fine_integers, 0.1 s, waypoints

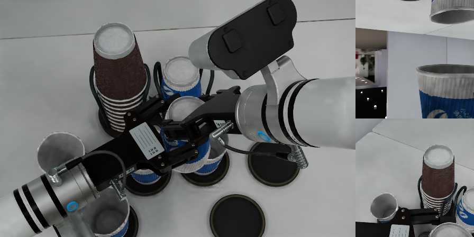R 391 17 263, 45 43 -78, 58 -81 -11, 55. L 387 25 251, 46 -89 0, 89 46 1, 58. Camera 110 57 782, 47 -4 -88, -8 -100 0
39082,1707,26286,-25947,-7753,-8522,5502,38740,2503,25082,8525,13931,-8387,5759

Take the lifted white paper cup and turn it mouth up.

39124,1717,26359,-25912,-7837,-8578,6360,38706,2450,25065,8489,13978,-8339,5518
